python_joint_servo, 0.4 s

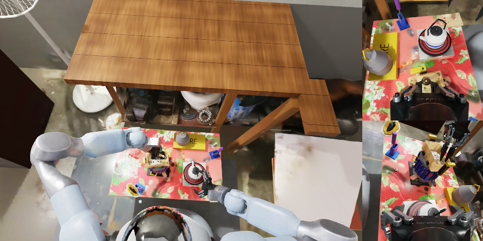R joints -20 13 -63 127 14 -16 1, 307 -119 185, 43 54 -72, 90 -15 42, 99. L joints -33 -51 97 -95 -51 20 30, 426 63 171, -2 -41 -91, -100 8 -1, 20. Camera 75 -31 1362, 45 1 -89, 6 -100 2
right.servo_j([-0.345, 0.221, -1.093, 2.213, 0.252, -0.286, 0.010])
right.gripper.move(0.099)
left.servo_j([-0.577, -0.894, 1.692, -1.660, -0.894, 0.343, 0.532])
left.gripper.move(0.020)

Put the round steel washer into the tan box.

right.servo_j([-0.632, 0.213, -1.075, 2.181, 0.794, -0.129, 0.503])
right.gripper.move(0.100)
left.servo_j([-0.512, -0.927, 1.705, -1.598, -0.877, 0.304, 0.512])
left.gripper.move(0.000)
